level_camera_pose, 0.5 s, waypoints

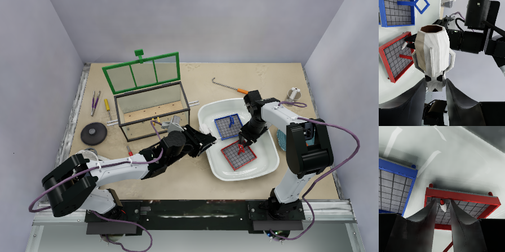R 233 941 425, 2 100 2, 66 0 -75, 19. L 78 802 371, 70 33 63, 29 -94 17, 28. Camera 976, 0 88 47, 100 0 0
R558735356502600502566500425019 L520701343570533563529406517028

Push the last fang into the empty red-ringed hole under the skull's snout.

R556733355502600508573504432020 L520701343570533563529406517000
